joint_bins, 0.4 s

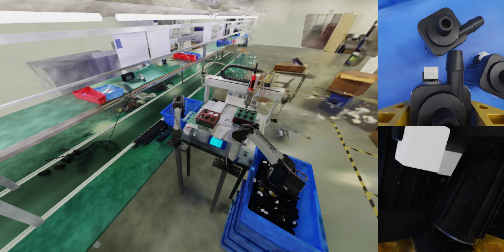R joints -114 91 71 -68 1 -107, -118 -489 268, -2 -3 -100, -11 -99 3, 39. L joints 27 136 93 -19 -14 -42, 462 512 120, 29 43 -86, 93 -34 15, 41. Camera -639 -262 1052, 66 38 -64, 50 -87 0

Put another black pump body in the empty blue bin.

128 129 122 135 129 128 76 128 130 128 130 128 128 73
